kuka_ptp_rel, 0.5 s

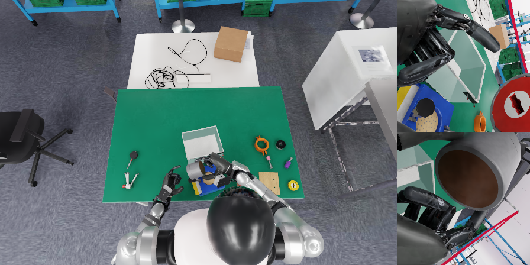R joints -23 -7 42 -94 19 15 -16, 304 51 314, -22 92 -32, 78 36 51, 71, tips 36 116 131, 48 169 149, 30 99 79, 7 105 80, -18 110 73. L joints 13 20 -27 -107 7 10 -24, 279 153 282, 15 -96 23, -99 -13 11, 93, tips 95 -84 129, 95 -167 138, 48 -91 76, 27 -99 79, 11 -103 74. Camera 51 53 1287, 42 0 -91, -4 -100 -2

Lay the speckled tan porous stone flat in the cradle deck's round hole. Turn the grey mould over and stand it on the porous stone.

R: PTP_REL {A1 0.06, A2 2.70, A3 1.19, A4 3.78, A5 0.70, A6 -2.32, A7 -4.18}
R: GRIP(26.6)
L: PTP_REL {A1 1.40, A2 -2.86, A3 -0.25, A4 -0.79, A5 1.87, A6 0.80, A7 0.24}
L: GRIP(101.0)
L: SET_thumb({thumb_x 0.4, thumb_y 2.2, thumb_z 0.5})
L: SET_index({index_x 0.1, index_y -1.6, index_z -0.3})
